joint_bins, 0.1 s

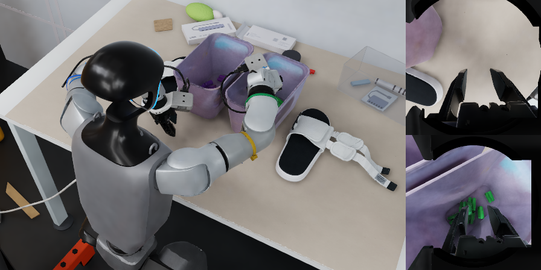R joints -93 -37 67 40 49 48 31, 446 -79 113, 54 34 -77, 74 -64 24, 37. L joints -66 55 -47 -17 -100 84 25, 251 82 49, 21 -25 -94, -84 -54 -5, 44. Camera -405 -450 929, 57 37 -74, 55 -83 0

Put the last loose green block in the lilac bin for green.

137 100 118 99 140 118 142 114 128 128 128 128 128 128 128 139
